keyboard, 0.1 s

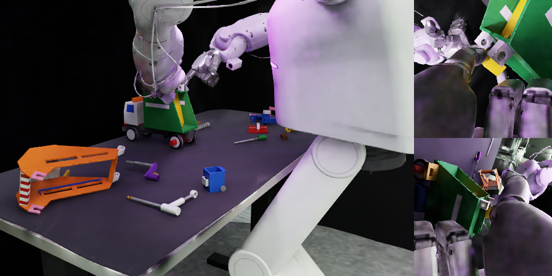R -13 156 1255, 2 53 -85, 76 -56 -33, 92, tips -52 -42 201, -54 -150 200, -18 -75 99, 1 -78 91, 19 -87 80. L -109 144 1170, 42 51 75, -87 0 49, 24, tips -42 80 196, -42 113 197, -17 75 101, 3 76 93, 21 82 84. Camera 338, 0 26 97, 100 0 0

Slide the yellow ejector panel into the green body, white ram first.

R> z2 L> a1 x24
